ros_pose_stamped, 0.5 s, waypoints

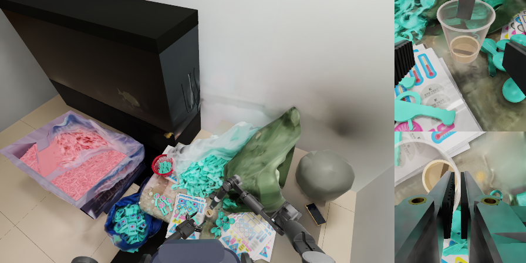R 469 -92 122, 1 23 -97, 72 -68 -15, 5. L 400 -12 135, 61 -62 -49, -72 -70 -1, 74. Camera -55 -30 1548, 65 2 -76, -1 -100 -3
right_pose: {position: {x: 0.4689, y: -0.0923, z: 0.1217}, orientation: {x: -0.914, y: -0.388, z: -0.049, w: 0.103}}
right_gripper: {position: 0.0053}
left_pose: {position: {x: 0.4002, y: -0.0120, z: 0.1348}, orientation: {x: 0.793, y: -0.338, z: 0.469, w: 0.194}}
left_gripper: {position: 0.0736}

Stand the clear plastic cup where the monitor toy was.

right_pose: {position: {x: 0.5218, y: -0.1278, z: 0.0933}, orientation: {x: -0.916, y: -0.385, z: -0.052, w: 0.103}}
right_gripper: {position: 0.0037}
left_pose: {position: {x: 0.4428, y: 0.0772, z: 0.2132}, orientation: {x: 0.929, y: -0.275, z: 0.236, w: 0.077}}
left_gripper: {position: 0.0744}
